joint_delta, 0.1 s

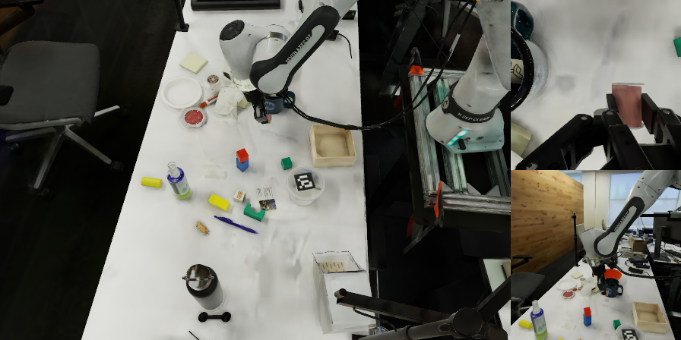R joints -4 39 4 -106 -3 131 -6, 562 -4 116, -26 0 -96, -14 99 4, 28. Camera 520 697 1056, 5 -47 -88, -99 -11 1

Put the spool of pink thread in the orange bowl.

R466465487479529501508472
